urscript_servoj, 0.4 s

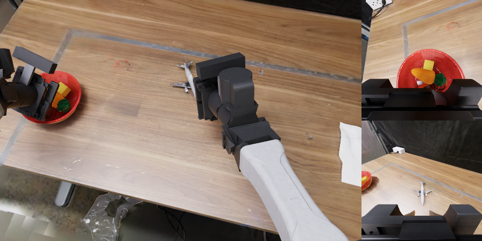R joints 25 126 102 -6 -4 -2, 548 23 113, 74 44 -51, 51 -86 0, 40. L joints 25 123 94 -28 10 35, 468 460 39, 56 7 -82, -18 -96 -20, 53. Camera 155 3 751, 45 10 -89, 22 -98 0
servoj([0.4424, 2.2074, 1.7735, -0.0981, -0.0766, -0.0418]) # right
rq_move(118) # right
servoj([0.4303, 2.1521, 1.6433, -0.4801, 0.1805, 0.6170]) # left
rq_move(73) # left

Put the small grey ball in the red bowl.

rq_move(117) # right
servoj([0.4110, 2.0031, 1.7301, -0.6991, 0.1556, 0.5923]) # left
rq_move(70) # left
